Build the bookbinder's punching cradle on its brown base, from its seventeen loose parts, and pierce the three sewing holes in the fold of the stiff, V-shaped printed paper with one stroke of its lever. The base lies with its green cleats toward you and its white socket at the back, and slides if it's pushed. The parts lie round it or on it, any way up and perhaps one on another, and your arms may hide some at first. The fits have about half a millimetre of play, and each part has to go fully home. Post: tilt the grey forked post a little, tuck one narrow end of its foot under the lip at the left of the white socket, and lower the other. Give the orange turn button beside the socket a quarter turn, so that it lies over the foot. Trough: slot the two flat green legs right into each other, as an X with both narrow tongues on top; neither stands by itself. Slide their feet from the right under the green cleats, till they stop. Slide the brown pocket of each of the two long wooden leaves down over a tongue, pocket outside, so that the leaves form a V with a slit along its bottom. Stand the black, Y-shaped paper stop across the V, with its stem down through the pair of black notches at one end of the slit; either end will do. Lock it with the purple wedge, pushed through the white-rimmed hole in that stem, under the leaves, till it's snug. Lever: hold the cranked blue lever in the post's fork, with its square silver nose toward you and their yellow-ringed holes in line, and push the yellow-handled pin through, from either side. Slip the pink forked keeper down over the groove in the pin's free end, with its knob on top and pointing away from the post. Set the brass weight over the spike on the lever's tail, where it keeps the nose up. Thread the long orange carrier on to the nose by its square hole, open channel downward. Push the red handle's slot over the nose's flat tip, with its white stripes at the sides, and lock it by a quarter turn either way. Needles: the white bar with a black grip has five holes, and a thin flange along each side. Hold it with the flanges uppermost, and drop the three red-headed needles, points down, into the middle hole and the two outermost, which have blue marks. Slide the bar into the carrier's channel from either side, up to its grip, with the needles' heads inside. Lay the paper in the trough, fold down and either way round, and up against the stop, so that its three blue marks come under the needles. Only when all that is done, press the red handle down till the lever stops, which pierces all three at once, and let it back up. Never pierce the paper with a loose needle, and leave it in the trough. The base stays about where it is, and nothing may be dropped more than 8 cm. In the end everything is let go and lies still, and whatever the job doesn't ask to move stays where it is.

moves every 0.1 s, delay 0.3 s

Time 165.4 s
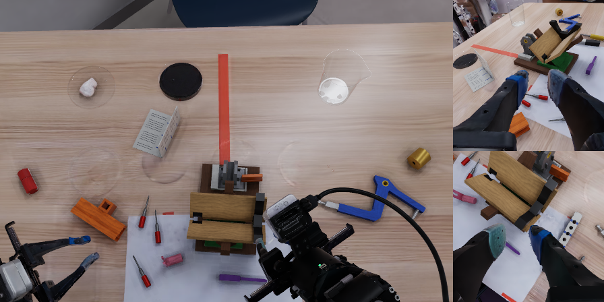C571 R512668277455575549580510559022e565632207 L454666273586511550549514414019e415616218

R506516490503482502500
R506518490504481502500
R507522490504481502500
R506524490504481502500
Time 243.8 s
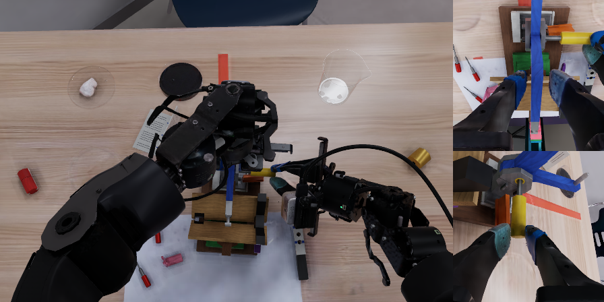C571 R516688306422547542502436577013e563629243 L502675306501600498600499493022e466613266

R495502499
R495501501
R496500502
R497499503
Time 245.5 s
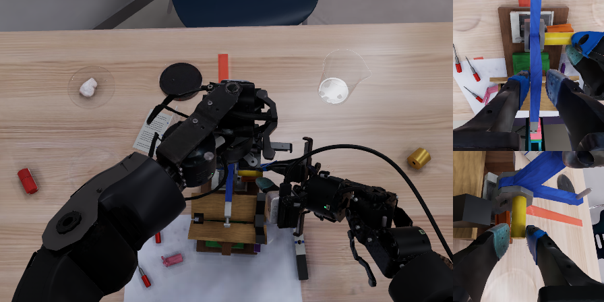C571 R510689306422547542503436577021e561631243 L502674306501600498600499493019e466613266

hold
hold
L499487500
L498474500501500501500
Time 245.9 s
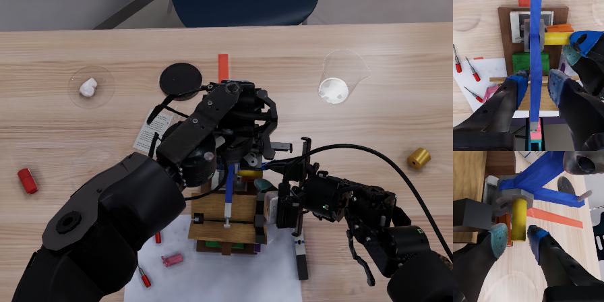C571 R510689307422547542503436577019e561631243 L502674306501600498600499494019e466613266

L490476498508504498500
L481485494513507495500
L472496489514508493500
L469502488514508493500
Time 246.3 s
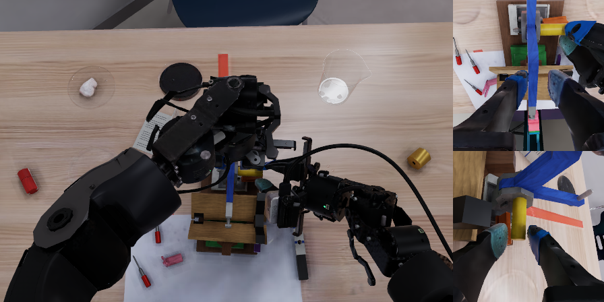C571 R510689307422547542503436577019e561630243 L503668305503600499600497493019e462612266

R510494493 L470504487514509493500
R520489487499501500500 L471504485513510493500
R523488475497501497500 L473504485511508494500
R517489468496500495500 L475504486510506495500
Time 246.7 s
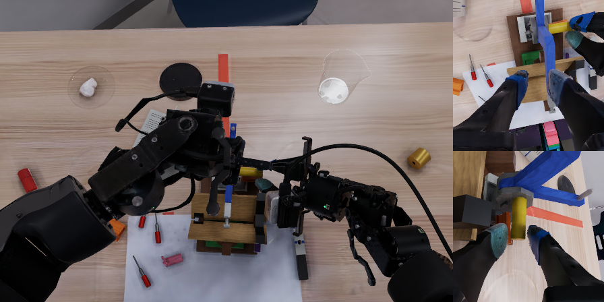C571 R510688306422547542503436577019e562630242 L496664303513597519597491479019e444617260

R509488468496498497500 L480504487508506496500
R507489468495498496500 L482504487507506496500e478505469
R508489466494499494500 L482503488507505495500e479503469
R506488462494498494500 L482504487507505495500
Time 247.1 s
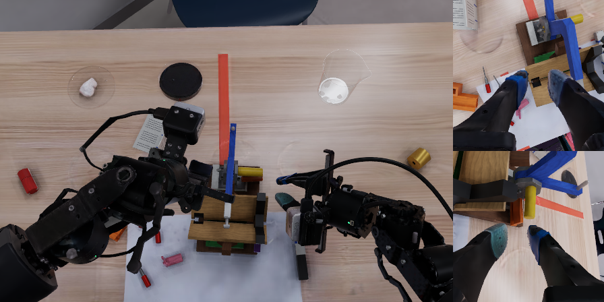C571 R519683296424552540499439579019e574626233 L487664298526590535592488464019e429620247

R503492474496498496500 L486506488503503498500
R494494475494498493500 L484504489506504498500
R488494470490499489500 L482501489510507495500
R487493473492497493500 L481504487507505497500
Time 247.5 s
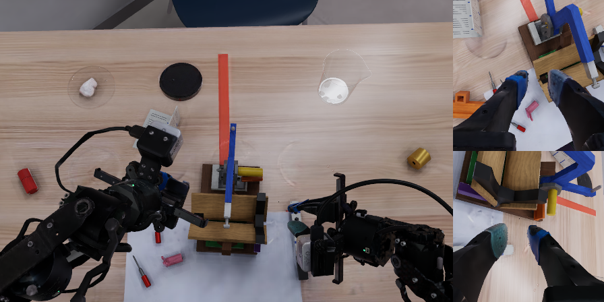C571 R522680284428560535493444583019e581621226 L481664295534584542589487456019e421619237

R482493477492497492510 L478506485507505497500
R479496476490498487510 L479502486511508494500
R477493482494497494507 L480505488505505497500
R474495485494497495500e491509513 L478508486505505499500
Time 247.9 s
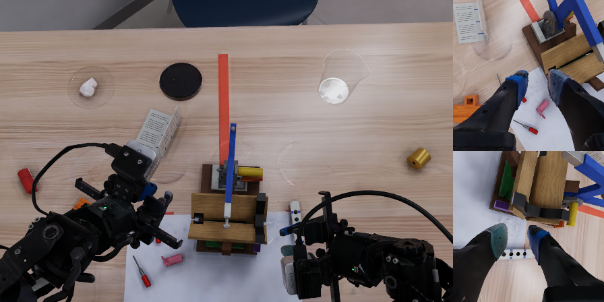C571 R519678276436572527485455588021e583619224 L478663292543575550584487447019e416615230

R475501483490498488500e485512524 L477504488510507496500
R474496486493496493500 L479507488506504498500
R472496493494496494500 L479508488505504499500
R472503493491497489500 L482503488509507496500
